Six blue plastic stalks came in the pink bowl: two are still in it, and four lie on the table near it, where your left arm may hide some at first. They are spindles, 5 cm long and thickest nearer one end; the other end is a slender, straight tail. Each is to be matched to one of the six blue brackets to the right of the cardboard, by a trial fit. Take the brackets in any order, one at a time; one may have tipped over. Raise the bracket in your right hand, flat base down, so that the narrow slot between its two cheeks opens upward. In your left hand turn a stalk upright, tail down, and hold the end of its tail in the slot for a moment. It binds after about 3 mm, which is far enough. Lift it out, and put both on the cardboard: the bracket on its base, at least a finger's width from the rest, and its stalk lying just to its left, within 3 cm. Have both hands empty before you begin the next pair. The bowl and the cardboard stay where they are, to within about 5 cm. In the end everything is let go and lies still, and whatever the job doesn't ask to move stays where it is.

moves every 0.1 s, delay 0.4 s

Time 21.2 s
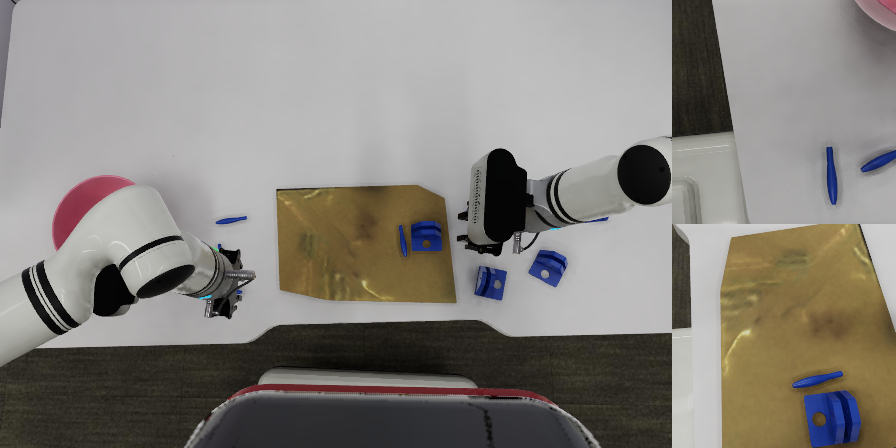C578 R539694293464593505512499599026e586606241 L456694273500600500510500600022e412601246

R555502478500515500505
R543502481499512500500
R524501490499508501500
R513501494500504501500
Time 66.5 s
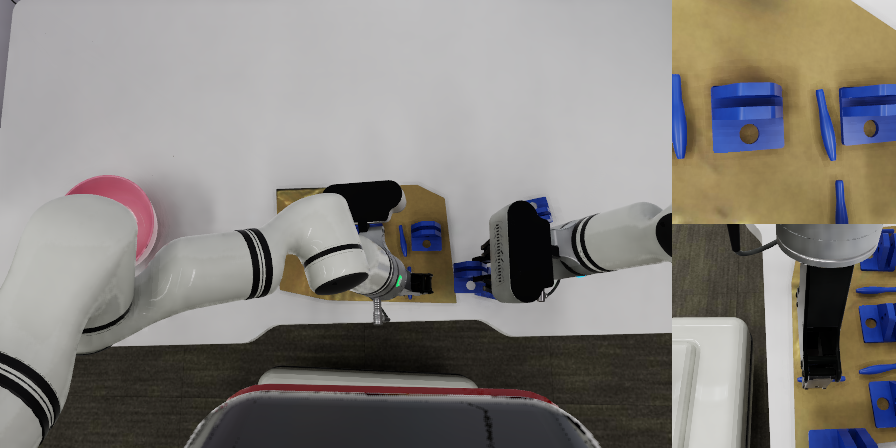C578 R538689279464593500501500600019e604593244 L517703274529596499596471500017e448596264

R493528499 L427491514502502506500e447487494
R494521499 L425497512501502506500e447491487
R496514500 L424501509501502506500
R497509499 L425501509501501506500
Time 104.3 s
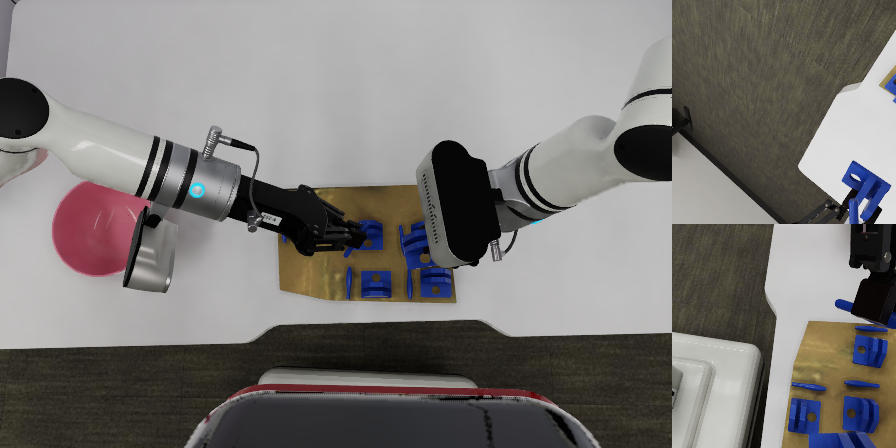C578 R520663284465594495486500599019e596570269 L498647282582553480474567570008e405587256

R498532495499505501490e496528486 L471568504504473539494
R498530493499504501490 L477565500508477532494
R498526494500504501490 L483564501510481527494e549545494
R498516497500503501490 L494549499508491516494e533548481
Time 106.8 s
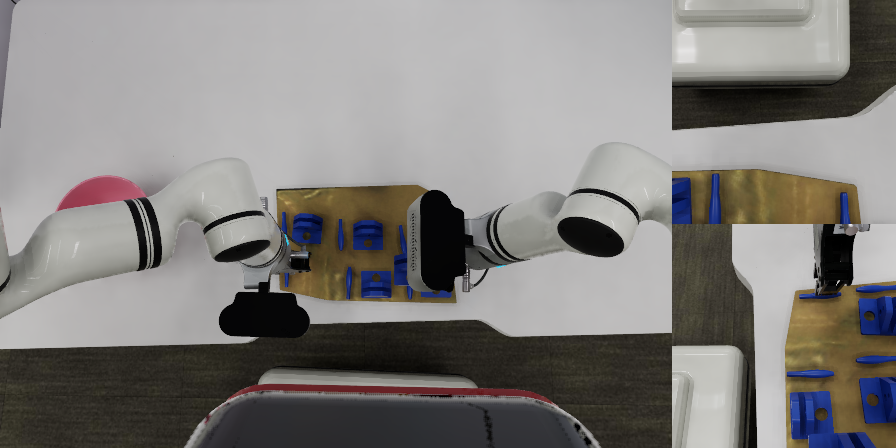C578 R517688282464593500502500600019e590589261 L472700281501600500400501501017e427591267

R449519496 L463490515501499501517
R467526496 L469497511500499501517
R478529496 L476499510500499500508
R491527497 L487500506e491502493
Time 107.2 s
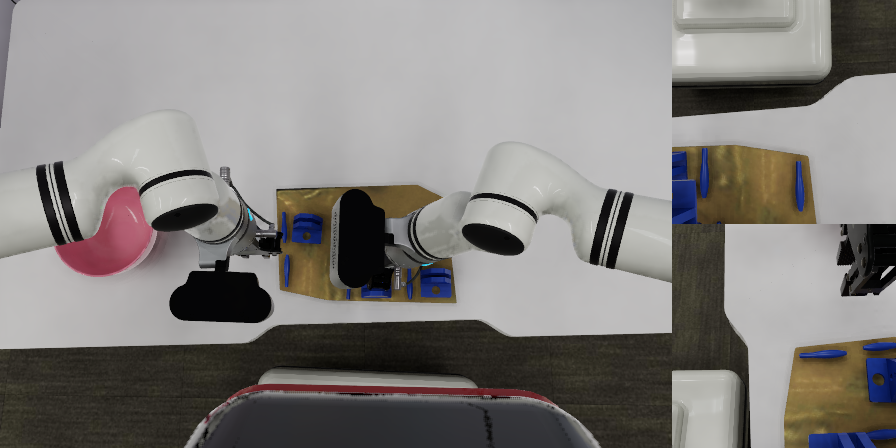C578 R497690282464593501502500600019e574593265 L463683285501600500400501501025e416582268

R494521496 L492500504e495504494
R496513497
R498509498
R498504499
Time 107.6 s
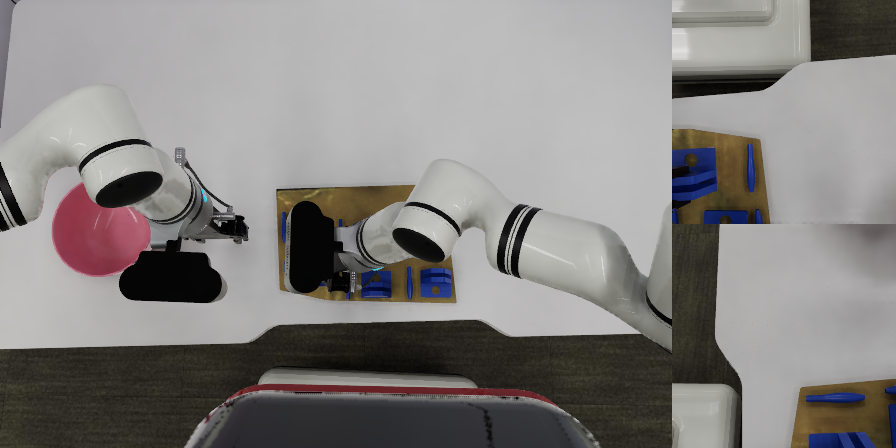C578 R486701282464593501500499600019e559598263 L452681289500600500400500501044e410578266

R499502500
R498500500500501500514
R499500500500501500509e497495505
R499499500500499500507e498495505
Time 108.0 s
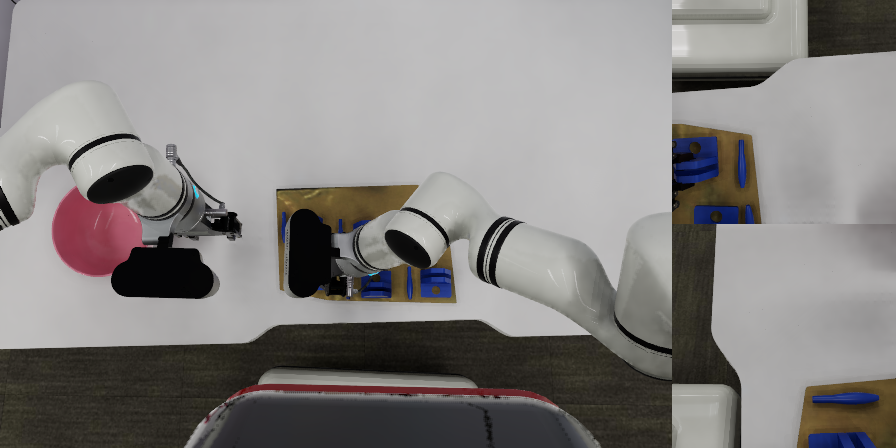C578 R485707282464593500500500600019e554600260 L450681290500600500400500501044e408579265

R499497504
R502501501
R502501499
hold
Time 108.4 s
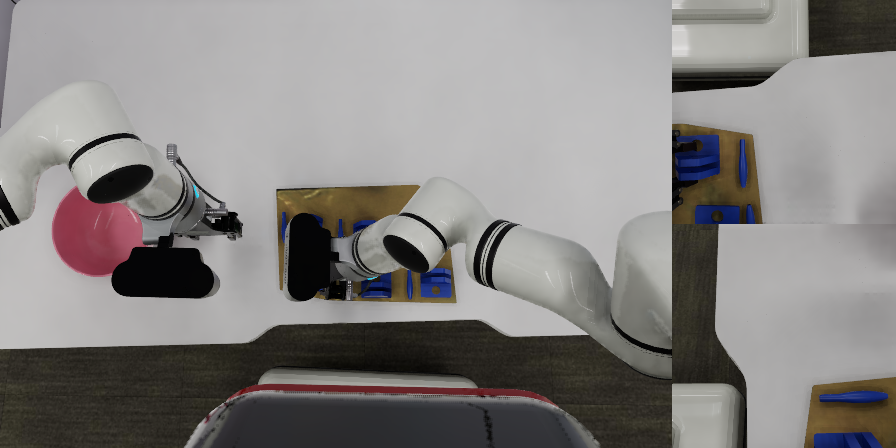C578 R485707281464593500501500600028e553600260 L451681290500600500400500501044e408579265

hold
hold
hold
hold
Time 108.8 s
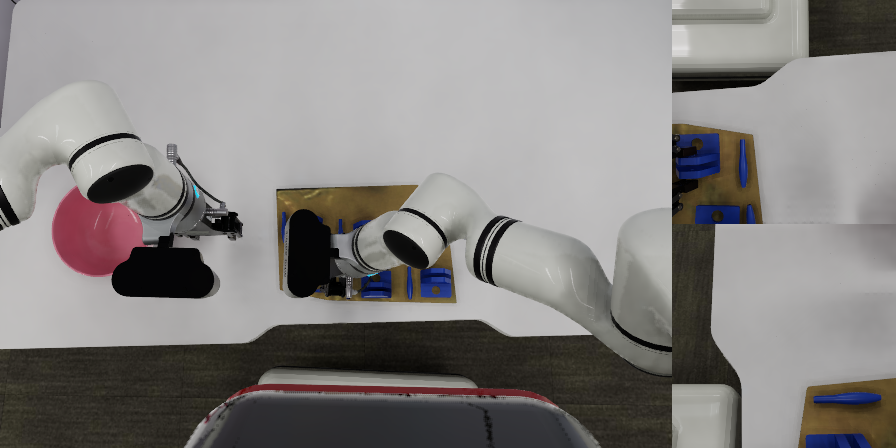C578 R485707281464593500501500600028e553599261 L451681290500600500400500501044e408579265

R501497500
R501493500
R505477501
R509462501
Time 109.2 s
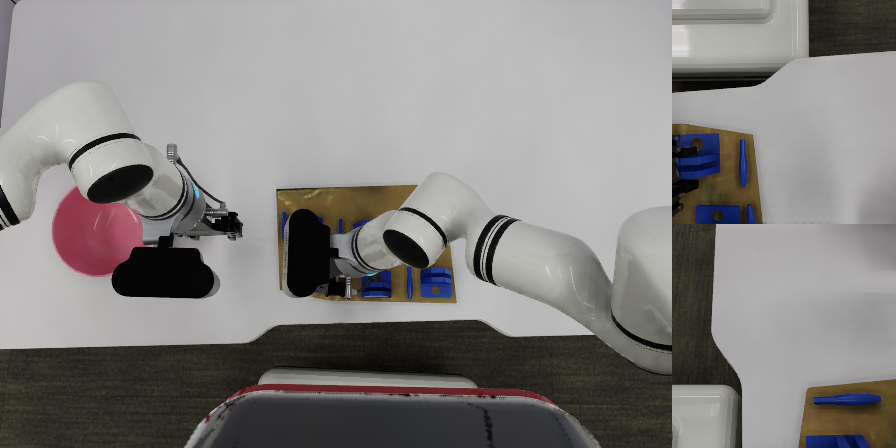C578 R485707281464593500500500600028e554599261 L451681290500600500400500501044e408579265

R520452507501499497500
R532450509502499495500
R547461512502500493500
R560474513502500491500
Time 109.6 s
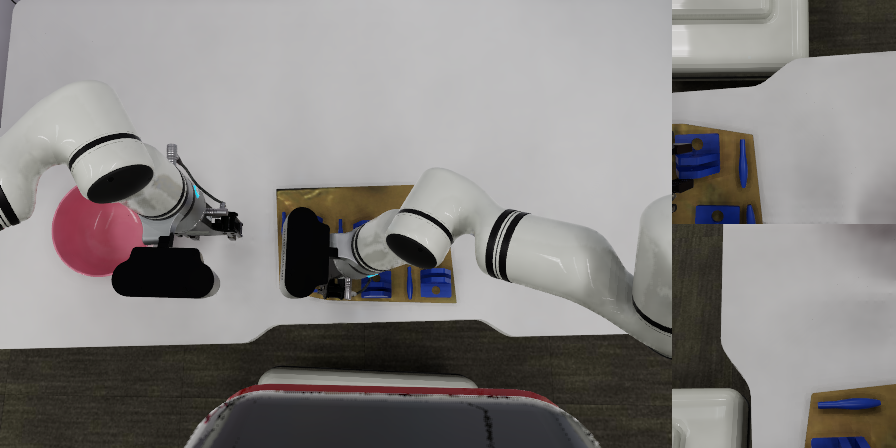C578 R485700280463593499501501600028e558596264 L451681290500600500400500501044e408579265

R570489513501501489506
R572497512500501489506
R574501511500501489511
R573500510500501489508
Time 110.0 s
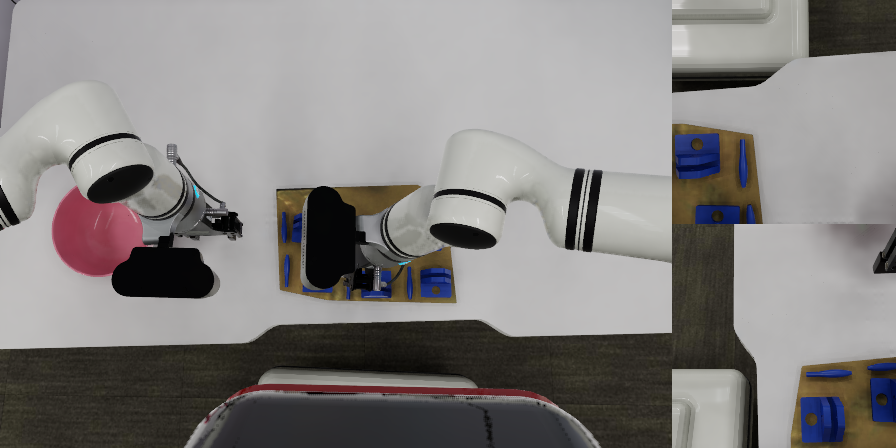C578 R498683282470595500500500600028e572586271 L451681290500600500400500501044e408579265

R572500509500501489509e531491489
R570500509500501489505e528493488
R558501505500501491500
R547501504500501493500
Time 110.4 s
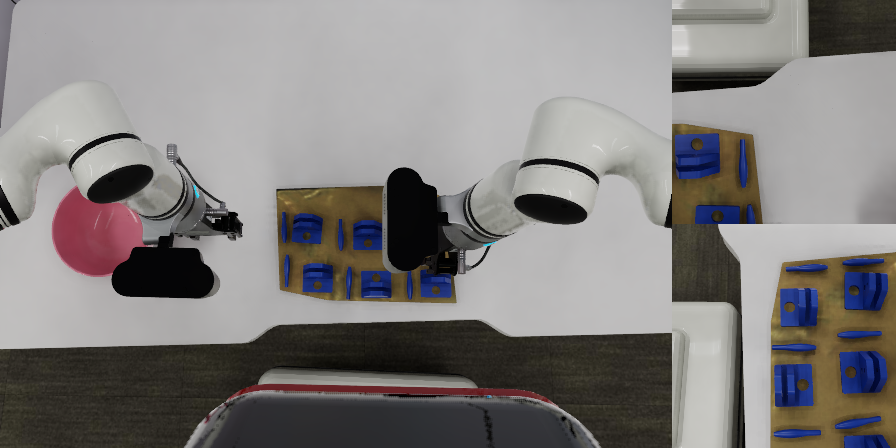C578 R525681286484599500500500600037e585578271 L451681290500600500400500501044e408579265

R527500503500501496500
R516501501
R505500499
R503501499
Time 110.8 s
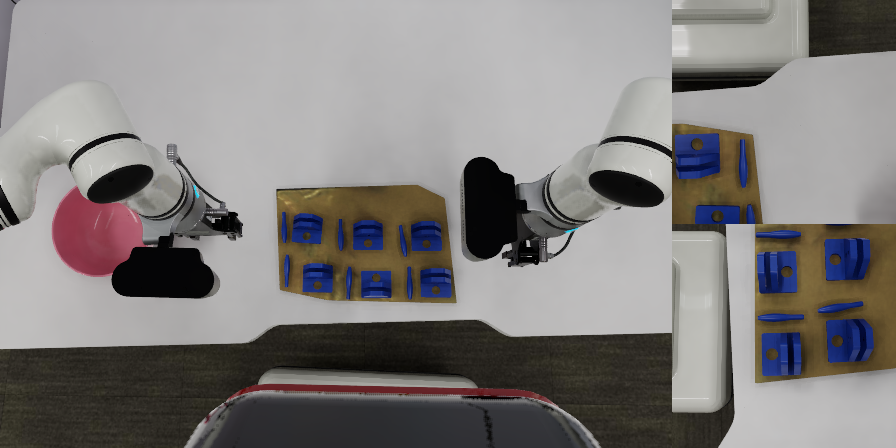C578 R550681289497600500500500600043e594575268 L451681290500600500400500501044e408579265

hold
hold
hold
hold
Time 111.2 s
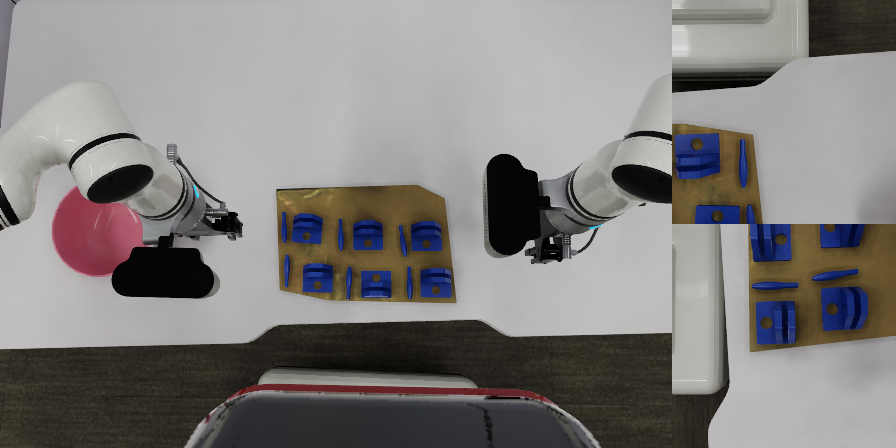C578 R555681289500600501501499600043e597573267 L451681290500600500400500501044e408579265

hold
hold
hold
hold
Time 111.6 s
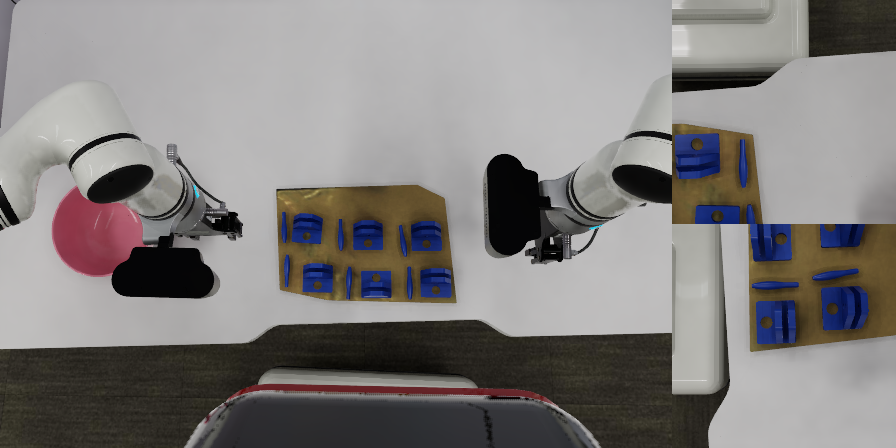C578 R556681289500600501501499600043e597573267 L451681290500600500400500501044e408579265

hold
hold
hold
hold
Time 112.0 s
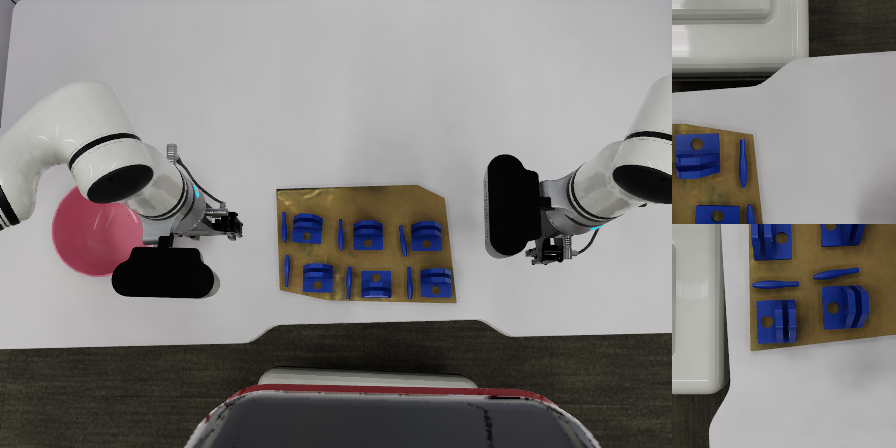C578 R556681289500600500501500600043e597574266 L451681290500600500400500501044e408579265

done
